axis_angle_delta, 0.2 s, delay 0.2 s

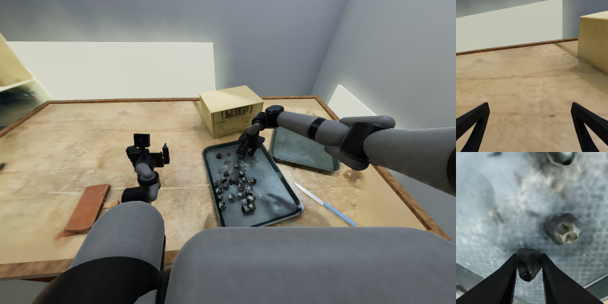R 567 -47 20, -2 -3 -100, 52 85 -3, 26. L 502 355 131, 98 15 -12, 13 -98 -15, 89. Base. Camera 64 62 550, 69 0 -72, 0 -100 0

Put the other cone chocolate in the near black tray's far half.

right position: 0.0 0.0 -0.4; rotation: 0.31 0.59 0.75 0.3; gripper: 4.8
left position: 0.0 0.0 0.0
base: 0.0 0.0 0.0
